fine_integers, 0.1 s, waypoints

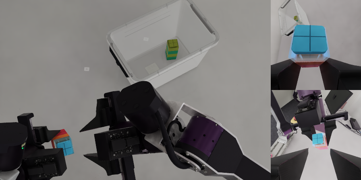R 198 94 363, 11 79 -61, 93 13 34, 45. L 225 168 293, 57 -34 -75, -82 -11 -57, 31. Camera 49 11 946, 40 -2 -92, -5 -100 0
19840,9372,36346,-14781,-20065,-10776,4484,22521,16758,29325,-19737,19675,-10204,3124

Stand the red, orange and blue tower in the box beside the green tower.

19821,10339,35625,-14421,-20773,-11539,4638,22474,16771,28675,-20964,19592,-9160,0
